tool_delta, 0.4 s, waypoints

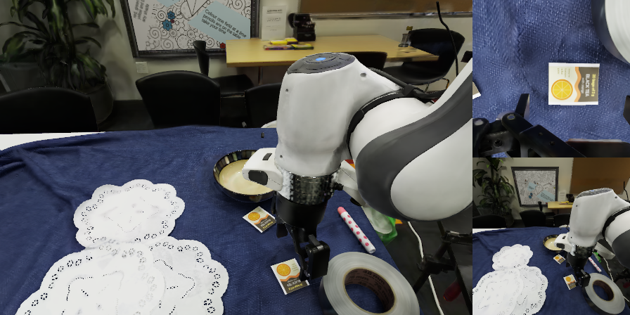R 97 420 294, 1 100 0, 29 0 -96, 88. Camera 479, -1 56 83, 100 2 0

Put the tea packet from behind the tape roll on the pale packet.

R496500545500500498499
